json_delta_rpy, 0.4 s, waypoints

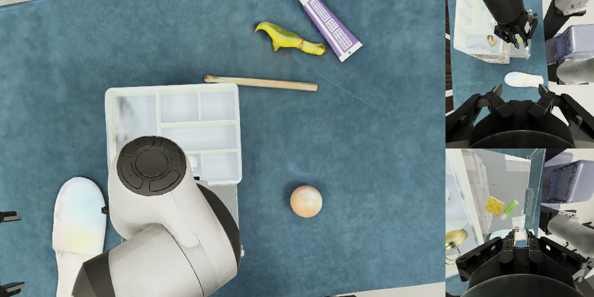R 318 142 208, -28 22 -93, -96 -1 29, 25. L 323 298 310, 0 -26 -96, -100 1 0, 85. Camera 375 2 998, 9 -1 -100, -10 -99 0

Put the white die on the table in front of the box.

{"right": {"position": {"x": -4.2, "y": 10.2, "z": -32.6}, "rotation": {"roll": 0.3, "pitch": 0.0, "yaw": -0.6}}, "left": {"position": {"x": -0.1, "y": -0.1, "z": 0.2}, "rotation": {"roll": -0.1, "pitch": 0.0, "yaw": -0.1}}}
